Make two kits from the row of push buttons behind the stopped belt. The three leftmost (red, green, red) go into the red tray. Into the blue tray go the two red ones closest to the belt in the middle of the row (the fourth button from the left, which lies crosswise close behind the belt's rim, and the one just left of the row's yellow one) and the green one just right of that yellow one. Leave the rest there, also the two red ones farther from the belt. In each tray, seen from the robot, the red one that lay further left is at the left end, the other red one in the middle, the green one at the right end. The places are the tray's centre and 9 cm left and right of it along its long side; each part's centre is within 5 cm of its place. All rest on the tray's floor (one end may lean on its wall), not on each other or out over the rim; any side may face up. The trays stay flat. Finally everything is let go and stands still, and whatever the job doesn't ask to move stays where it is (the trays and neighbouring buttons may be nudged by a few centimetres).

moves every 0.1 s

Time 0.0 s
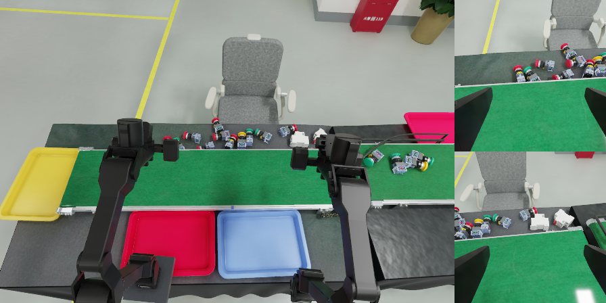C557 R570664357509559580599498490086 L443668369505564577600500493086

R497505505500499500500 L499505504499500500500
R493511510499498501500 L498510508498499500500
R487520519498497502500 L497517514495498500500
R483526525497497503500 L496522518493497499500
R478534533496496504489 L494529525491496499489
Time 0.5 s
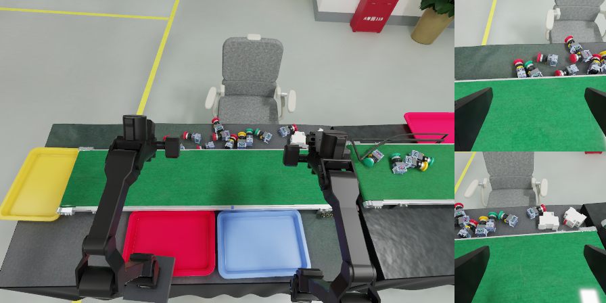C557 R565673366504561579600501494081 L442677375504570572600499496081

R474540539495496504489 L493534529490496499489
R472544542494496504487 L492540533488496499486
R471544543494497505491 L492543535486496499488
R471543544494498505485 L491543537486495499484
R471544544494498505494 L492543537486495499493
